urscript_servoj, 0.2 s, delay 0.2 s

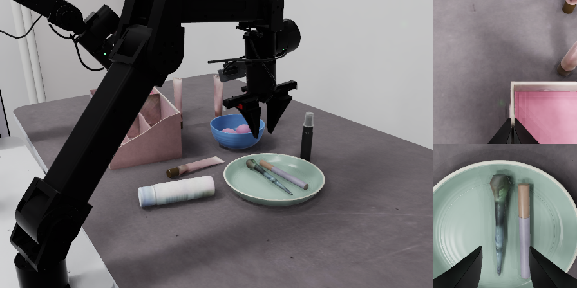R joints 12 131 128 -82 2 -76, 456 -215 108, 8 -2 -100, 100 -4 8, 35. L joints -12 86 54 -18 1 0, 383 223 111, 63 -13 -77, -21 -98 0, 2. Camera -55 -793 415, 52 75 -40, 82 -57 0
servoj([0.2152, 2.2871, 2.2338, -1.4225, 0.0429, -1.3207]) # right
rq_move(158) # right
servoj([-0.2171, 1.4930, 0.9345, -0.3167, 0.0088, 0.0046]) # left
rq_move(249) # left

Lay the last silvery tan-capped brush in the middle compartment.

servoj([0.0505, 2.5428, 2.5363, -1.5456, -0.0006, -1.5460]) # right
rq_move(157) # right
rq_move(255) # left
